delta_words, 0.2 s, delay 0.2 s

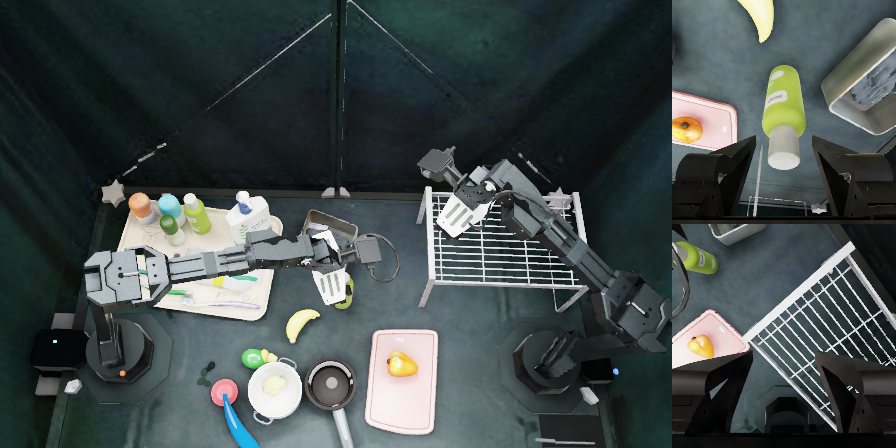R 241 993 490, -12 99 12, 68 0 73, 54. L 31 1170 436, 37 93 7, -20 0 98, 54. Camera 1304, 1 90 44, 100 -1 0

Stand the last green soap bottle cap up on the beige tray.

R tipaway 0 open 1 L down 1 near 1 tipaway 0 close 9
